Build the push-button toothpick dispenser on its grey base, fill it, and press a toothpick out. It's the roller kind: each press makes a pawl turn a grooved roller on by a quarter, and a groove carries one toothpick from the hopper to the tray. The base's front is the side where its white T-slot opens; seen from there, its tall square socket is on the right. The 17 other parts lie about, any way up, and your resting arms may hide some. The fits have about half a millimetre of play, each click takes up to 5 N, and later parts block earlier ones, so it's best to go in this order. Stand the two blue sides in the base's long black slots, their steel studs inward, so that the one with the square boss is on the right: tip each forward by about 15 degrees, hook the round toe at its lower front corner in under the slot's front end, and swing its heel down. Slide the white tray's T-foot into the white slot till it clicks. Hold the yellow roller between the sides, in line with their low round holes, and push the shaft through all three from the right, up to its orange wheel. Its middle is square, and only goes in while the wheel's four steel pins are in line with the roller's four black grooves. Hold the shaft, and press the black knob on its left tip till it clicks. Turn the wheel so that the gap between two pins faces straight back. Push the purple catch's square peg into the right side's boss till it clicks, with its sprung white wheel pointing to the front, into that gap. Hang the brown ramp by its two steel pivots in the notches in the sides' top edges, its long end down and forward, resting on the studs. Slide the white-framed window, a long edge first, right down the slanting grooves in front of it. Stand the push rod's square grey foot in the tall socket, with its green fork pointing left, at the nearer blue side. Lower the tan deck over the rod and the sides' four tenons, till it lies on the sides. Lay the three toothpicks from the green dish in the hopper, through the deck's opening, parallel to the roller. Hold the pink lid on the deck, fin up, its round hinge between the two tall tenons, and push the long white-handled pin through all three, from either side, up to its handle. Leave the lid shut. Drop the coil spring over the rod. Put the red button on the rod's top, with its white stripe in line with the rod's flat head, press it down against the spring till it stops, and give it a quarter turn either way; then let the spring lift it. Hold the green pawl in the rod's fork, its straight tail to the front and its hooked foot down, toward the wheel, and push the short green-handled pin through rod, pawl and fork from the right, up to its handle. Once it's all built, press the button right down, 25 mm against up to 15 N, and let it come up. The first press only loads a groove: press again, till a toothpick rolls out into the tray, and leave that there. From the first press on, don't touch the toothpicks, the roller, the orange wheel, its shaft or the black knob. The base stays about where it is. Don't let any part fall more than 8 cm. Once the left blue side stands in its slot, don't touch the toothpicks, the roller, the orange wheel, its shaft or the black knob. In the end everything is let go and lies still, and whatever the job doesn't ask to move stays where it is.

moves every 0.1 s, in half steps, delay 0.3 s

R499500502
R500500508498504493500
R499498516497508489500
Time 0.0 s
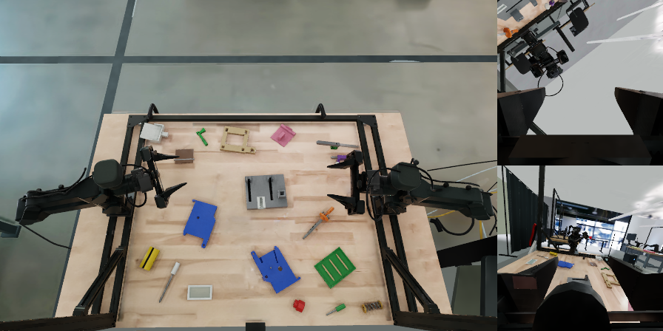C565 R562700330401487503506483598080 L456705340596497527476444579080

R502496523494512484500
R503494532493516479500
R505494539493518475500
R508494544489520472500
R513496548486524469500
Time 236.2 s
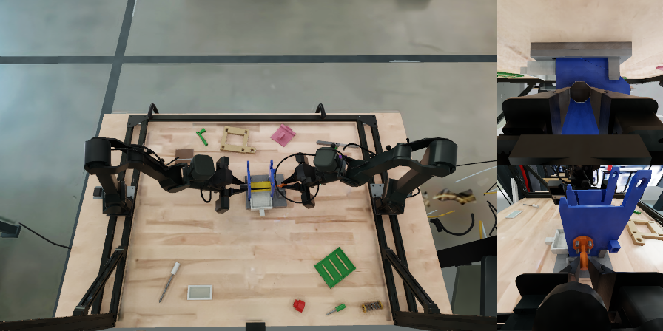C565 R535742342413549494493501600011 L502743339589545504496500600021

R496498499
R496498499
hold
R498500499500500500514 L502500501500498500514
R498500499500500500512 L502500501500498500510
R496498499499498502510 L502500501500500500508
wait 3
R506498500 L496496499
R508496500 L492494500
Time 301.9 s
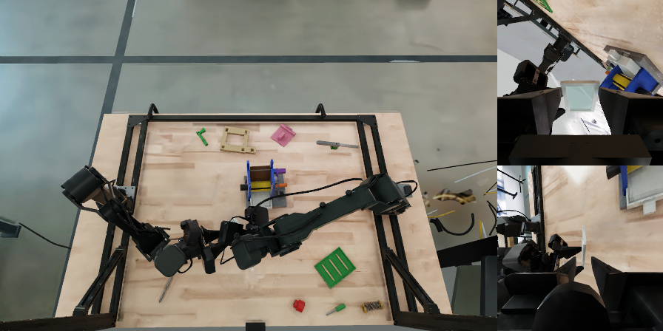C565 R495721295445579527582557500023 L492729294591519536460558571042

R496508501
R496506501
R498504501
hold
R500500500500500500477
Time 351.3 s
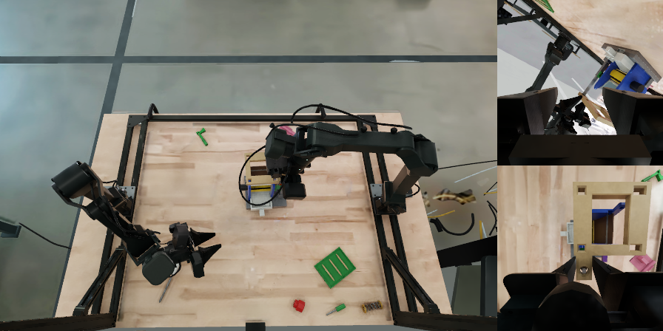C565 R531713336473596499493499600024 L484728291591519537459558571051

R500510500
R500510500
R502508501
R502504501
hold
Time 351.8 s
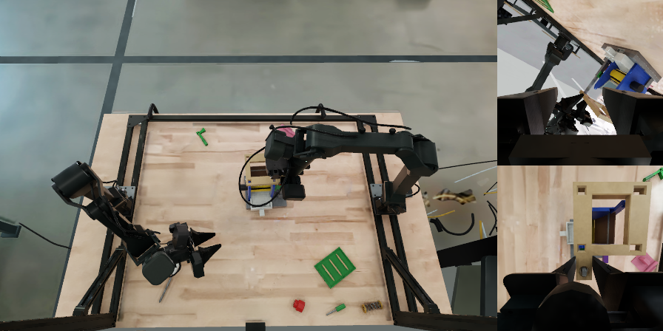C565 R531715336473596499493499600024 L484728291591519537459558571051

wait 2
R501504498
R500508500
R502508501
R502508501
R502510501
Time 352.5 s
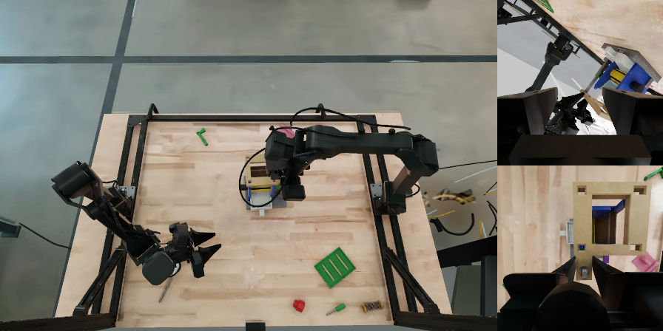C565 R531716336473596499493499600024 L484728291591519537459558571051

R499512502
R500508500
R500510500
R500512500
R500512500
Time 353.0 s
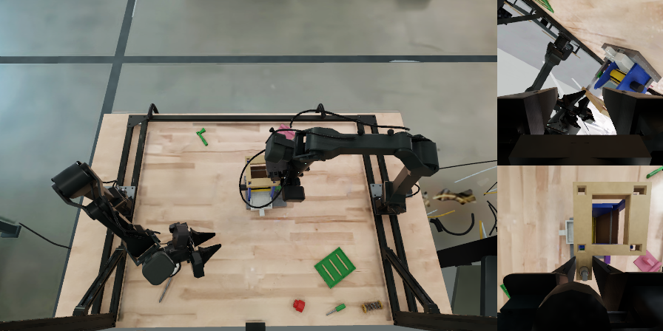C565 R532718336473596499493499600024 L484728291591519537459558571051

R500508500
R500506500
R500502500
hold
hold
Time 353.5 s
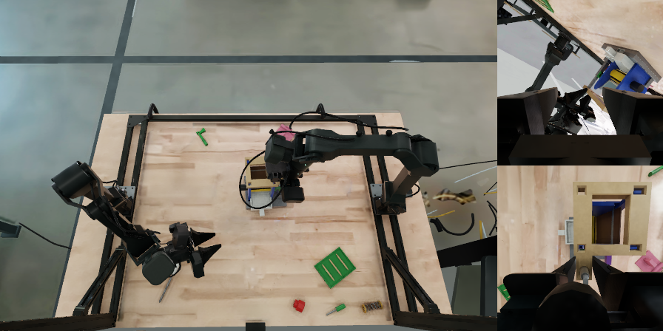C565 R531720336473596499493499600024 L484728291591519537459558571051

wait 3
R500504500
R500508500
R502512499
R502512499
R500510500
R498510499
R499508502
R500508500
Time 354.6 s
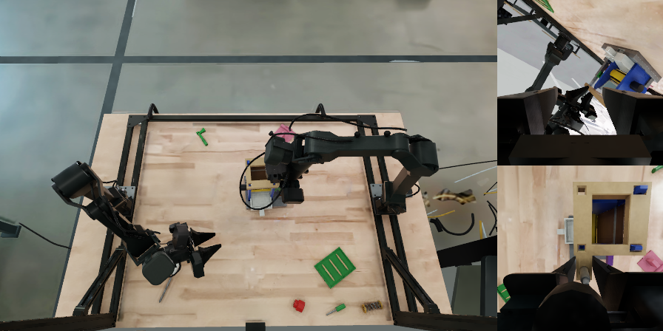C565 R532722336473596499493499600024 L484728291591519537459558571051

R500506500
R500508500
R500508500
R500506500
hold
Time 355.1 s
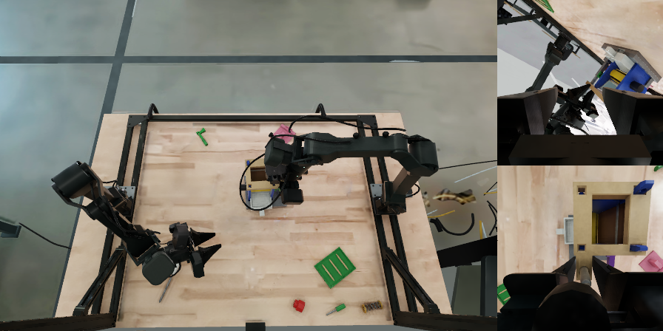C565 R532724336473596499493499600024 L484728291591519537459558571051

hold
hold
R500502500500500500514
R500502500500500500508
R500502500500500500506
hold
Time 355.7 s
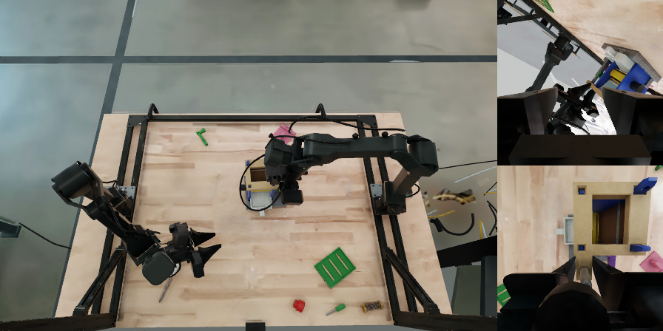C565 R531725336473596499492499600024 L484728291591519537459558571051

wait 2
R504488501
R508478500
R508470500
R508470500
R506476500
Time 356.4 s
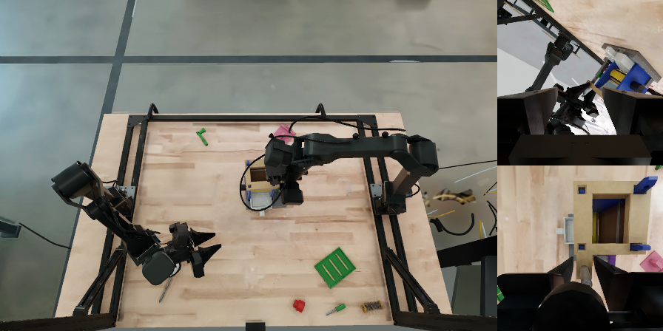C565 R532725336473596499492499600031 L484728291591519537459558571051

R502488501
hold
hold
hold
R507490498 L492496498499504502500
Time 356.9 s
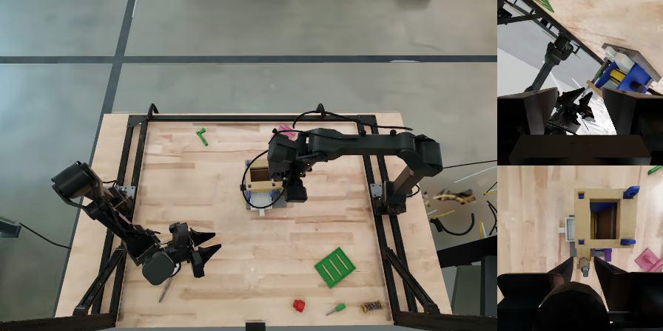C565 R533719336473596499493499600031 L484728291591519537459558571051

R513480498 L485494494499510504500
R518476497 L479490492499512504500
R518476497 L479490492498510501500
R520476497 L479490494498510501500
R520476497 L481492495498510501500
R520476497 L481490493499510502500
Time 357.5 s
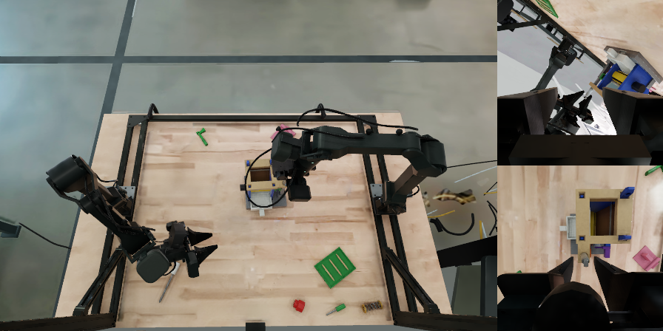C565 R535716336473596499493499600031 L482726290592521532462558572051

R516480496 L483492493499508502500
R519484493500498500500 L483494493499510504500
R522488488500496500500 L483494493497510503500
R525488486500496500500 L483494495497510503500
R525490484500494500500 L485494496498510501500
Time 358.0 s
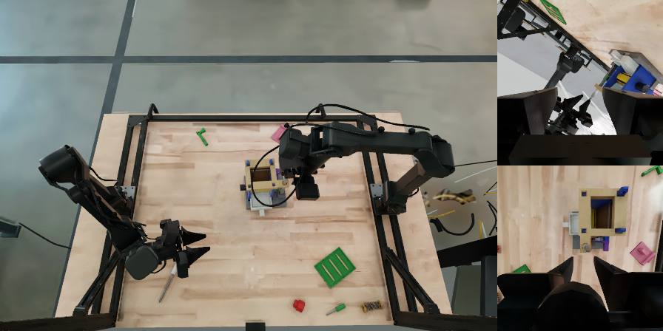C565 R540710335473596499492499600031 L477723288595523523468558574051

R525490484 L483494493499512502500
R525490484500496500500 L483492493499512504500
R525490486500496500500 L483492493497510503500
R520492489 L487496496498508501500
R519496485501498498493 L485496496498508501500
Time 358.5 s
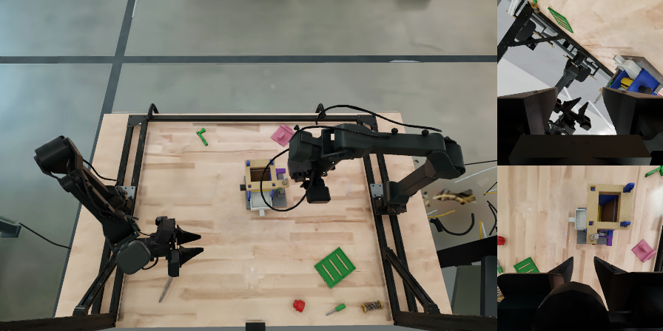C565 R546707331472596497488499599031 L472722287596526514473559576051

R522502481499502498493 L485496496499510504500
R523502479 L483496495499510504500
R523502479499502498500 L485496496497510503500
R521502479 L485494494497510503500
R521502479499502498500 L483496493499510504500
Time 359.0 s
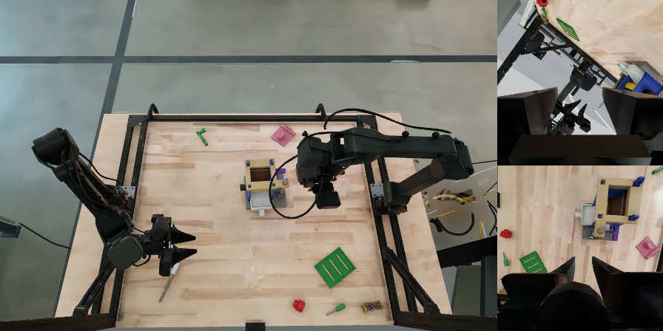C565 R551705327473596496486500599025 L468720286596528506478560577051

R523502479499502498500 L483494495499510504500
R520502481499504498500 L485496496497510503500
R518506480499506496500 L485496496497510503500
R516508480497510495500 L483496495499510504500
R517510478497512495500 L483496493499512504500
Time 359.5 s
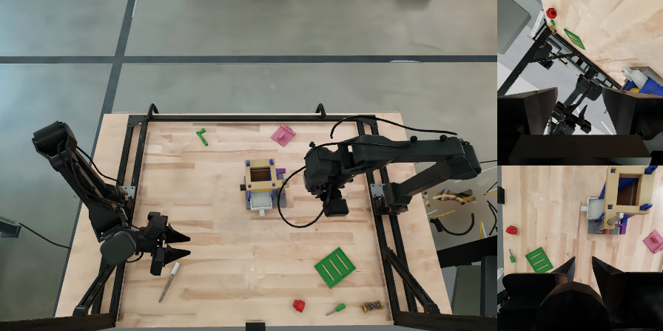C565 R556706322475597496488501599025 L464719284595531497482561578051

R517510478499512496500 L483494493497512503500
R517510478499510496500 L481494493497512503500
R519510478497510495500 L481496495497512503500
R516508482497510495500 L485496494497510503500
R514510481499512496495 L483498493499510504500
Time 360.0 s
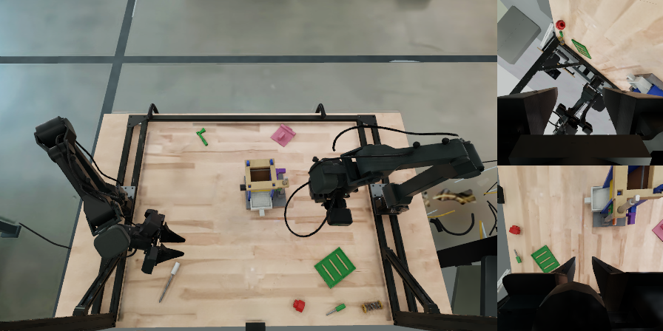C565 R561708316479598497496502600025 L460718283593534488488562577051

R514512479499512498495 L481496493499512504500
R515514477501514496500 L479494492496514505500
R515514477499514496500 L479496492496512505500
R513512477499514496500 L479496492496512505500
R514512481499514496500 L481494493497512503500
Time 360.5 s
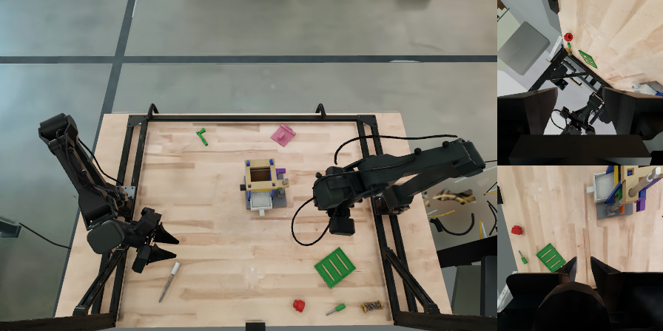C565 R564710311482598498505503600021 L456717281591536479493563577051

R512514480501512498500 L484500491497512503500
R512516479501514498500 L487504488496512505500
R512516479501514496500 L487506486498512506500
R510516478501514496500 L487504488498512506500
R510516478501514496500 L487504488496512505500
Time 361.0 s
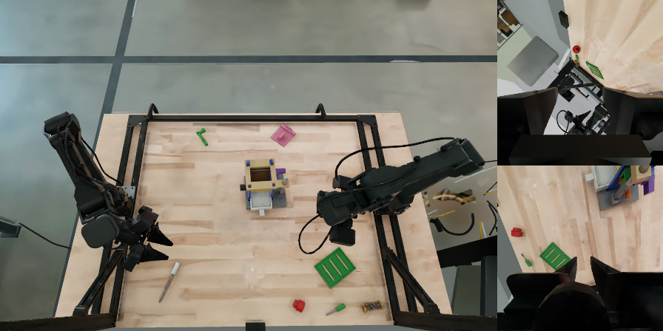C565 R567713306485599500516502599020 L451716280587539469498565576051

R512514480501512498500 L489504488496510505500
R510516480501512498500 L493504494
R510516480502514499500
R510518480502514499500
R508518479502514499500
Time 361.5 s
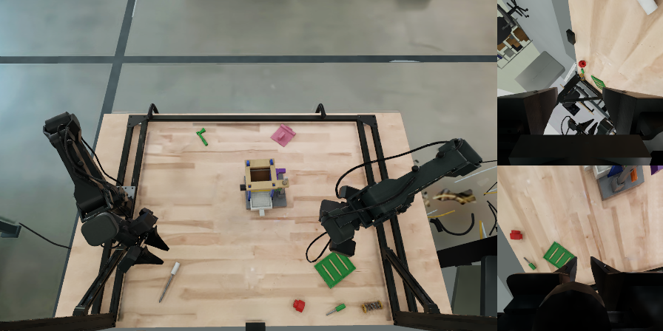C565 R570717300487599503528500596020 L448717276581543459502567574051

R510518478502514499500
R509516482502514501500
R509518482500514500500
R507518481502514501500
R506518479502514501500
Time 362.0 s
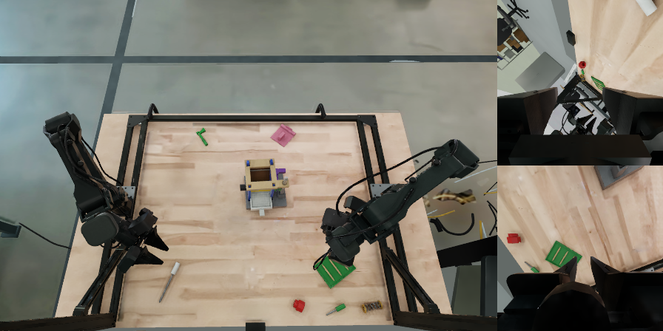C565 R572720295488599507538498592020 L448717276580543459502567574051

R508518479502514501500
R508520479502514501500
R507516483502512501500
R507516483502512501500
R507520483502514501500
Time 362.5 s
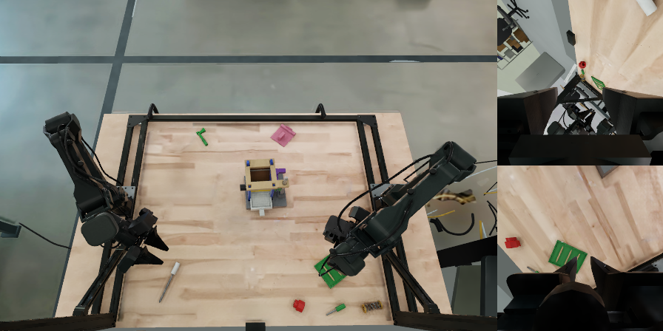C565 R574725290488599510550497587020 L448717276580543459502567574051

R505522481503514503500
R505522481501516502500
R506520479501516502500
R506516485502512501500
R504518487501510502500
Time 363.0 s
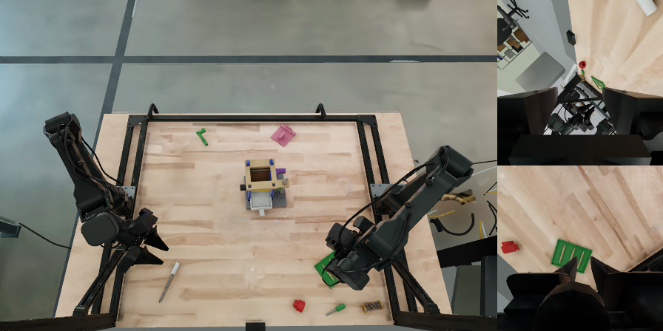C565 R576729286488598514559496581020 L448717276580543459502567574051

R502520484501512504500
R505522483501514504500
R505522483501514502500
R504522485501514502500
R504518487501512502500
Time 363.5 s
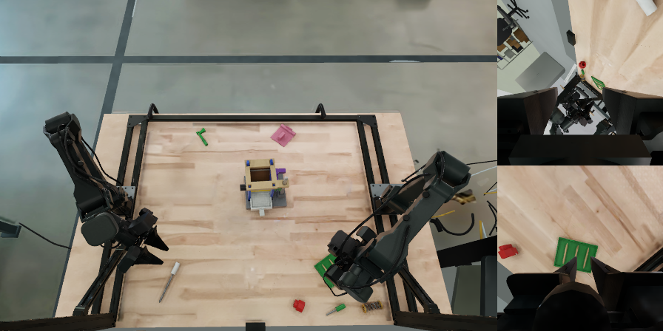C565 R577735281487598517568496573020 L448717276580543459502567574051

R502510492501508502500
R500510494501506502500
R499514496
R500516494499506502500
R502516494499506502500
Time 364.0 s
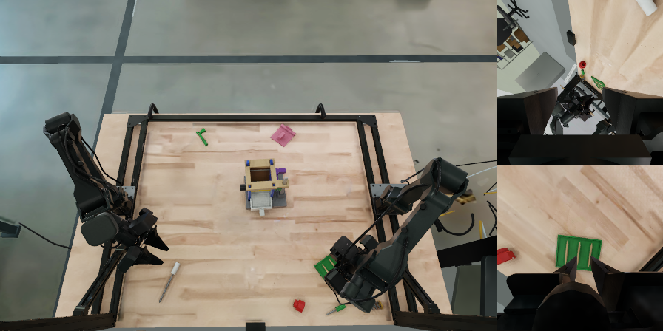C565 R578739278487597520575497566020 L448717276580543459502567574051

R501514496501506502500
R499512496502506501500
R501512498
R499510496499504502500
R499510496
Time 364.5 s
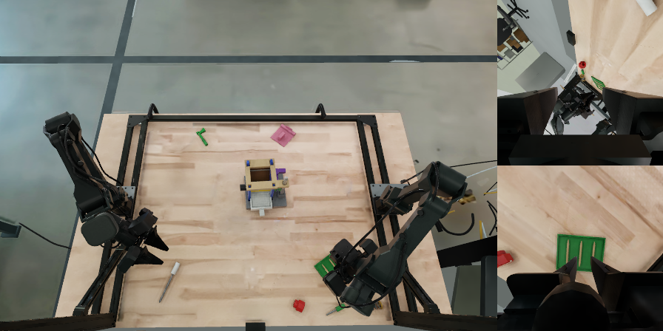C565 R578742276486597520577498563020 L448717276580543459502567574051

R501510498500504500500
R501510498502504501500
R501510498501504502500
R501510496499504502500
R501510498500504500500
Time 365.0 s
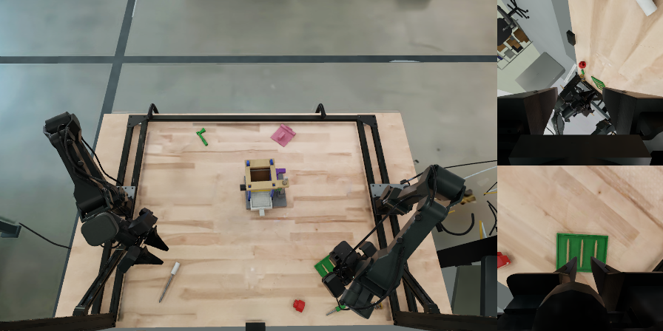C565 R578745275486597521579498561020 L448717276580543459502567574051

R501510498500504500500
R501508496500504500500
R501506498500504500500
R500504500
hold
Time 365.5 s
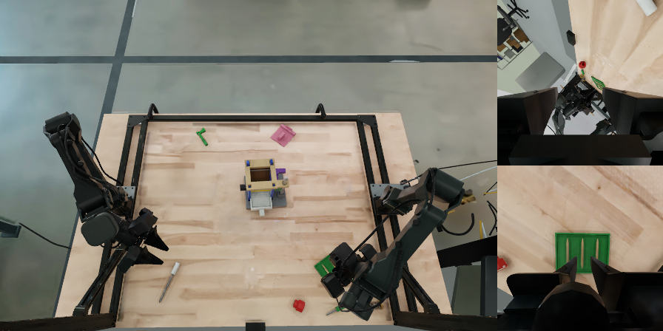C565 R578747275485596522581499558020 L448717276580543459502567574051

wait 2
R498506499
R498510501
R499514502
R501514502
R499512502
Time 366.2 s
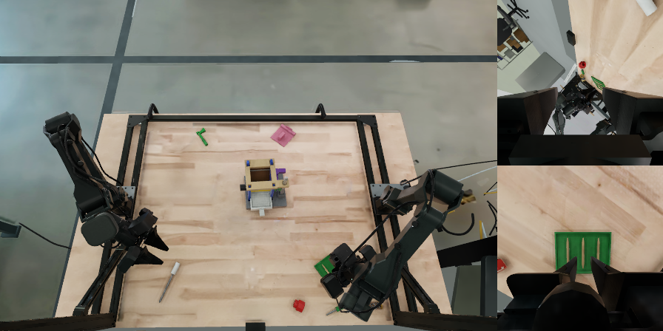C565 R578748274485596522582499557020 L448717276580543459502567574051

R499506502
R499506502
R501510504
R499510504502502501500
R499512502
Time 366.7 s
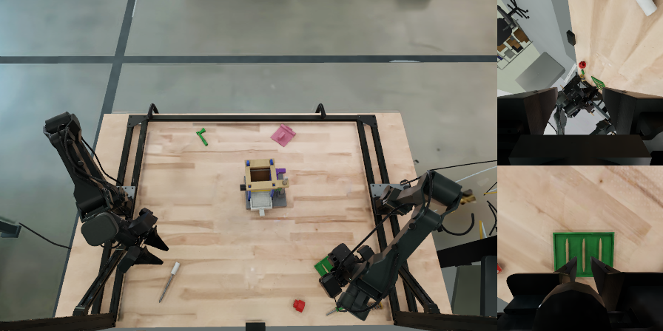C565 R578751275486596522582499557020 L448717276580543459502567574051

R499510502
R499510504
R501506502
R499508502
R499508504
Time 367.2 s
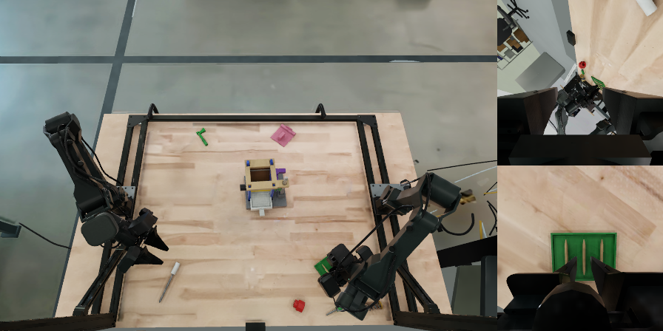C565 R577753275485596523583499556020 L448717276580543459502567574051

R499508504
R499504502
hold
R500500500500500500480
R500500500500500500480
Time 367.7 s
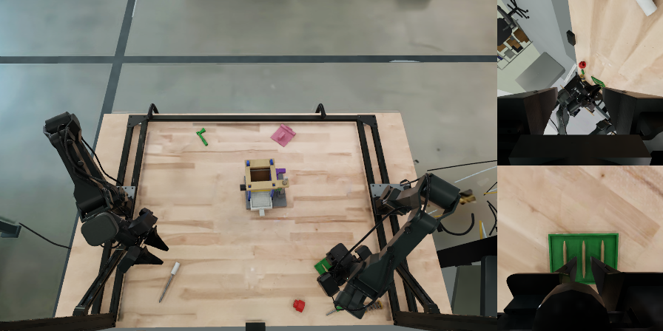C565 R577755276486596523583499556020 L448717276580543459502567574051

R500500500500500500491
hold
hold
hold
hold
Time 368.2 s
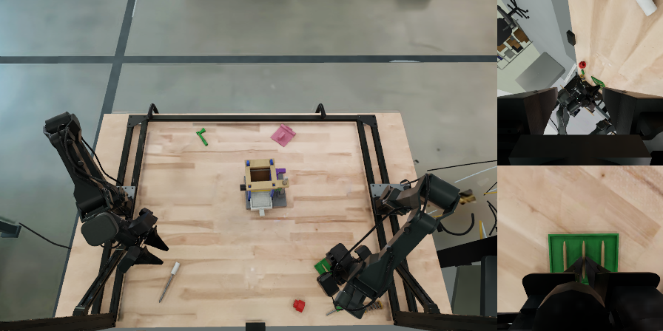C565 R577755276486596523583499556004 L448717276580543459502567574051

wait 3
R499488502
R501478502
R500478500
R501490498
R499496498
R498498499
hold
hold
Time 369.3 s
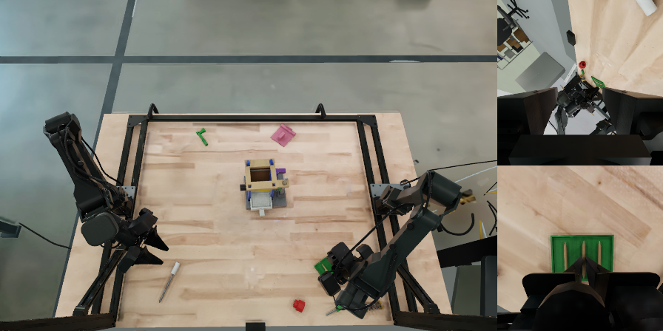C565 R577752276486596523583499556004 L448717276580543459502567574051

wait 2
R496496501
R485486500498498499497
R471470500496494499497
R459456507497490497497
R445442511495488496497
R438428520492486498497
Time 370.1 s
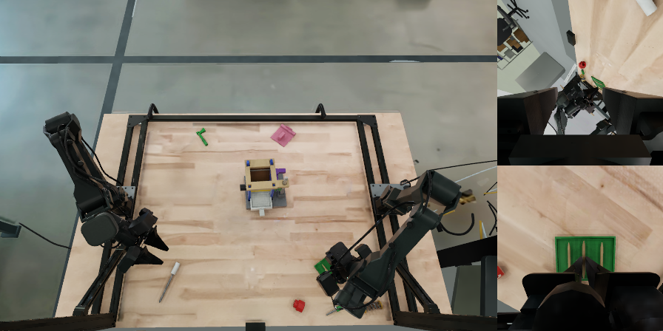C565 R575750276486596522582499557004 L448717276580543459502567574051

R434418529492486500497
R434410541494484500497
R435404552495482503497
R443398561495482505497
R452398567494482507497
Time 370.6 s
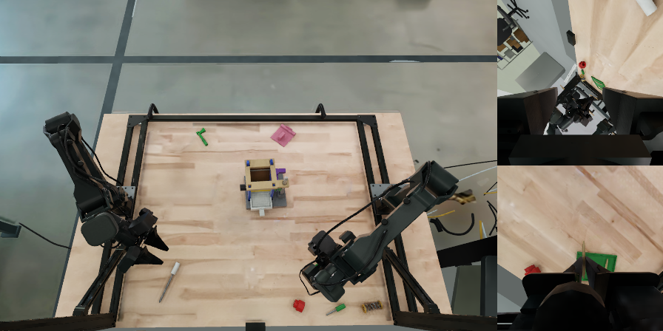C565 R561733280486598515576501565004 L448717276580543459502567574051

R463402573496482507497
R473408573498482508497
R484416570500484508497
R491426562500486508497
R496440551500490508497
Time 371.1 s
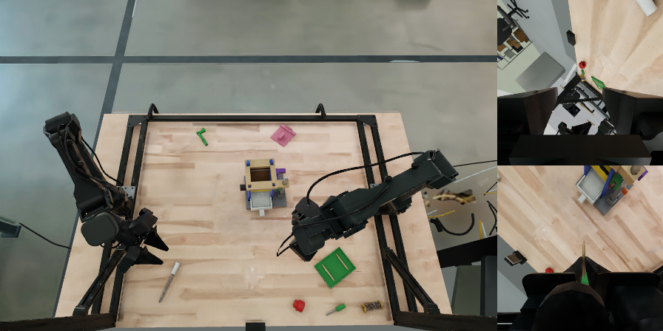C565 R548709296481598507565507576004 L448717276580543459502567574051

R500456537500492506497
R502474521501496504497
R502490507
R499498502
hold
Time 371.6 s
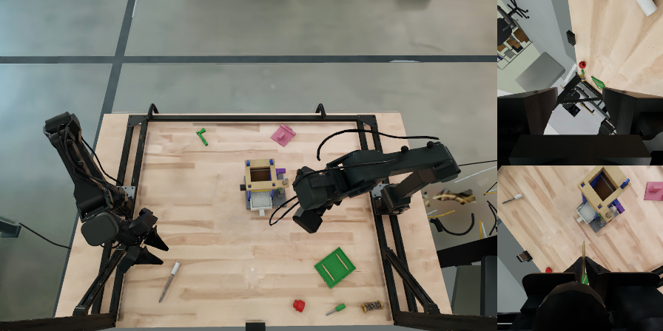C565 R546694309475597504557511582004 L448717276580543459502567574051

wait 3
R496500501500498500497
R486506506502492499497
R473514513504486499497
R459522521504480499497
R449528531507476498497
R441536539507470498497
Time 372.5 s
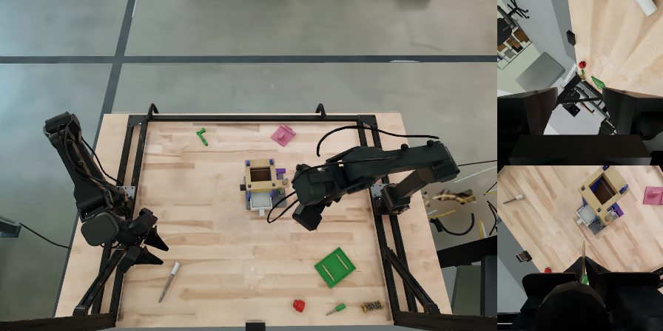C565 R545694311475597504553510584004 L448717276580543459502567574051

R438540549506466500497
R438544557508464500497
R439546560508464500497
R441548566508464500497
R447548568508466500497
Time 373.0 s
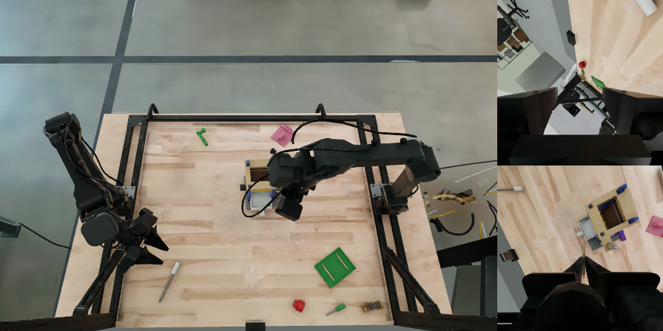C565 R531703321475597502532506595004 L448717276580543459502567574051

R456546566508468502497
R464542560508472502497
R473536552506478502497
R480526540504484501497
R489516524502490501497
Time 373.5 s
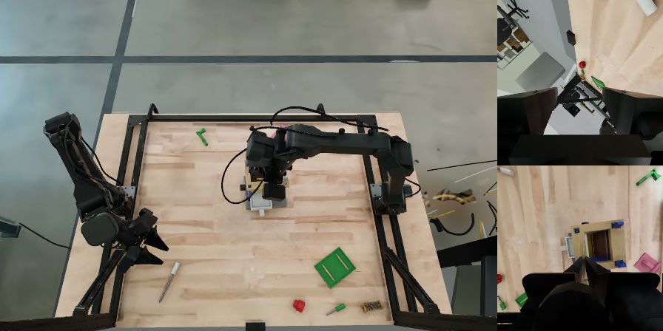C565 R520714336474597500505501600004 L448717276580543459502567574051

R495506509
hold
hold
hold
hold
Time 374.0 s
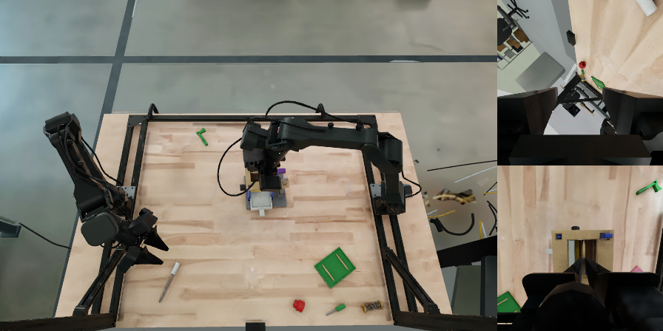C565 R516720345473596499493499600004 L448717276580543459502567574051

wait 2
R500510500
R501518498
R501522498
R501516498
R500514500
R500514500
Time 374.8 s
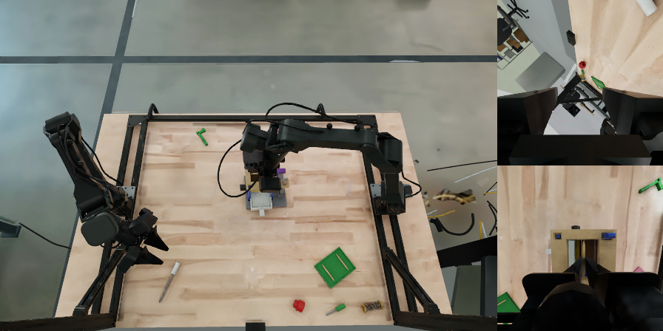C565 R516722344473596499493499600004 L448717276580543459502567574051

R500514500
R500512500
R500512500
R500510500
R499506502
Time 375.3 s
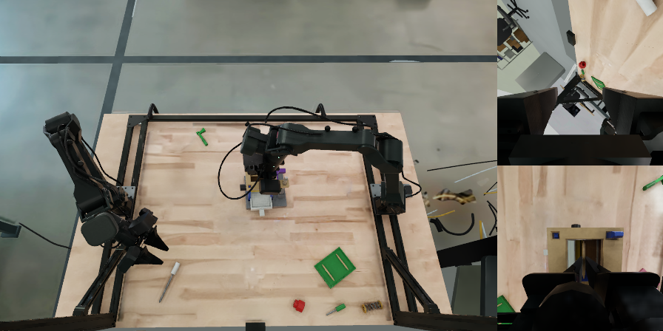C565 R516726344473596499493499600004 L448717276580543459502567574051

R500508500
R502510501
R500512500
R500510500
R500510500
